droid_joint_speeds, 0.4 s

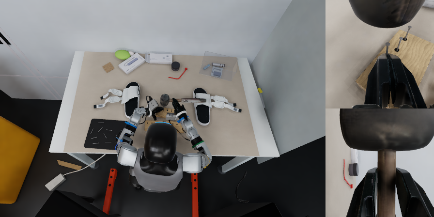R joints -30 -30 29 -3 -54 3 0, 382 -40 129, 84 53 9, -7 -5 100, 20. L joints -35 22 -13 12 -11 27 -45, 365 26 44, 49 -78 -39, -84 -54 1, 1. Camera -175 -16 1037, 48 3 -88, 10 -99 2

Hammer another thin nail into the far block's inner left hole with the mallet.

[0.01, 0.00, 0.01, -0.01, -0.01, 0.01, 0.00, 1.00, 0.00, 0.00, 0.00, 0.00, 0.00, 0.00, -0.01, 1.00]
